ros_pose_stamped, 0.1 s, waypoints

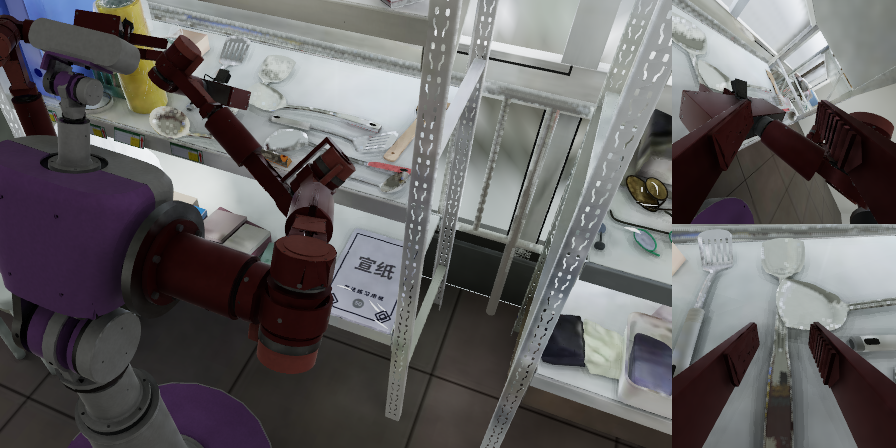R 687 100 51, 79 -2 -62, -2 -100 1, 43. L 550 175 231, 49 -85 -22, -41 -44 80, 52. Base. Head 0 46. Camera -345 -619 867, 64 28 -71, 40 -92 0
right_pose: {position: {x: 0.6866, y: 0.0998, z: 0.0514}, orientation: {x: 0.899, y: -0.010, z: 0.438, w: 0.008}}
right_gripper: {position: 0.0432}
left_pose: {position: {x: 0.5495, y: 0.1749, z: 0.2312}, orientation: {x: 0.780, y: -0.034, z: 0.335, w: 0.528}}
left_gripper: {position: 0.0517}
base: {forward: 0.0000, left: 0.0000, turn_left: 0.000}
head: {pan: 0.000, tilt: 0.798}

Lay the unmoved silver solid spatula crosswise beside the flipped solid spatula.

right_pose: {position: {x: 0.6815, y: 0.1063, z: 0.0494}, orientation: {x: 0.897, y: -0.014, z: 0.442, w: 0.004}}
right_gripper: {position: 0.0438}
left_pose: {position: {x: 0.5496, y: 0.1749, z: 0.2311}, orientation: {x: 0.780, y: -0.031, z: 0.332, w: 0.530}}
head: {pan: 0.000, tilt: 0.796}
